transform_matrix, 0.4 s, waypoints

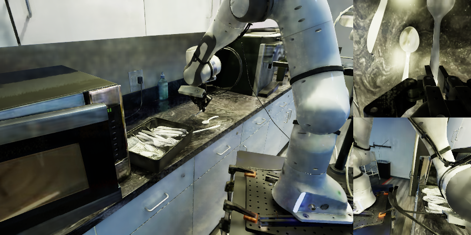R 396 -464 71, -11 -23 -97, 94 -35 -2, 14. Camera 224 615 513, 26 -87 -41, -96 -28 -1
matrix: 0.336 0.936 -0.109 0.396 0.906 -0.352 -0.233 -0.464 -0.256 -0.021 -0.966 0.071; gripper: 0.014

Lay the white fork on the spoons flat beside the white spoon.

matrix: 0.419 0.901 -0.114 0.399 0.875 -0.434 -0.212 -0.485 -0.241 -0.011 -0.971 0.040; gripper: 0.000
